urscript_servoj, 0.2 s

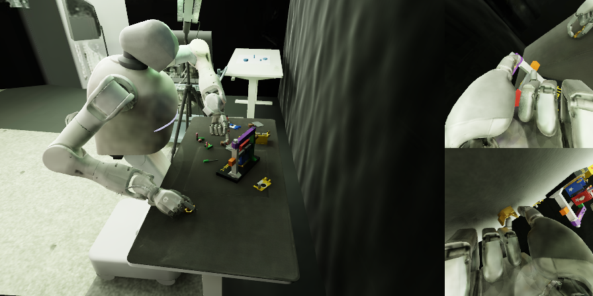R joints -36 -22 95 112 -126 -26 -19, 288 -305 17, 64 31 -70, -45 89 -1, 24, tips -50 -79 195, -48 -110 194, -28 -80 96, -7 -84 89, 10 -90 78. L joints 104 -41 -36 107 48 -13 -8, 400 -20 196, 9 -100 -1, -2 1 -100, 40, tips -46 69 196, -44 118 196, -25 77 97, -6 79 93, 13 85 83. Camera 473 -1095 816, -6 84 -53, 100 7 0
servoj([-0.6356, -0.3784, 1.6539, 1.9539, -2.2032, -0.4559, -0.3344]) # right
rq_move(190) # right
set_thumb([-0.050, -0.079, 0.195]) # right
set_index([-0.048, -0.110, 0.194]) # right
set_middle([-0.028, -0.080, 0.096]) # right
set_ring([-0.007, -0.084, 0.089]) # right
set_little([0.010, -0.090, 0.078]) # right
servoj([1.8126, -0.7099, -0.6293, 1.8622, 0.8329, -0.2210, -0.1376]) # left
rq_move(152) # left
set_thumb([-0.046, 0.069, 0.196]) # left
set_index([-0.044, 0.118, 0.196]) # left
set_middle([-0.025, 0.077, 0.097]) # left
set_ring([-0.006, 0.079, 0.093]) # left
set_little([0.013, 0.085, 0.083]) # left

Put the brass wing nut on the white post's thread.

servoj([-0.6260, -0.3787, 1.6508, 1.9536, -2.2068, -0.4512, -0.3415]) # right
rq_move(219) # right
set_thumb([-0.049, -0.082, 0.193]) # right
set_index([-0.047, -0.106, 0.193]) # right
rq_move(144) # left
set_thumb([-0.046, 0.070, 0.196]) # left
